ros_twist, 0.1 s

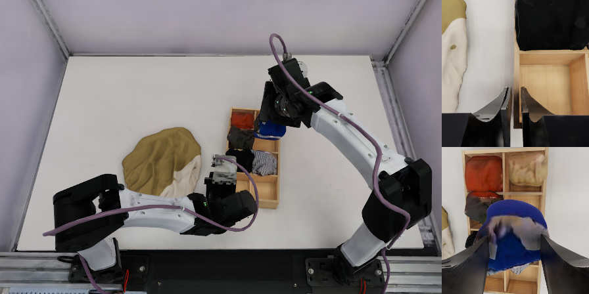R 361 -121 181, 59 9 -80, -7 -98 -16, 50. L 219 13 62, 89 -8 -45, -8 -100 1, 6. Camera -171 13 947, 50 1 -87, 2 -100 0

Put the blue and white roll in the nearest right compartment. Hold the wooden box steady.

right_twist: {linear: {x: -0.098, y: 0.003, z: 0.018}, angular: {x: 0.05, y: -0.04, z: -0.01}}
right_gripper: {position: 0.009}
left_twist: {linear: {x: 0.000, y: 0.000, z: 0.000}, angular: {x: 0.00, y: 0.00, z: 0.00}}
left_gripper: {position: 0.000}
